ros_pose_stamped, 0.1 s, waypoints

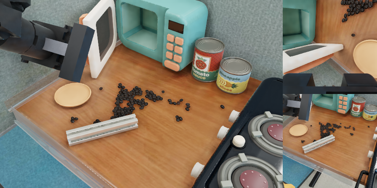R 319 230 92, 73 20 -65, -64 -15 -76, 13. Camera 51 -240 393, 58 49 -65, 64 -77 -1
pose: {position: {x: 0.3191, y: 0.2300, z: 0.0923}, orientation: {x: -0.716, y: 0.561, z: -0.247, w: 0.335}}
gripper: {position: 0.0128}

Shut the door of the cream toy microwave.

pose: {position: {x: 0.3313, y: 0.2400, z: 0.1002}, orientation: {x: -0.717, y: 0.564, z: -0.249, w: 0.326}}
gripper: {position: 0.0119}
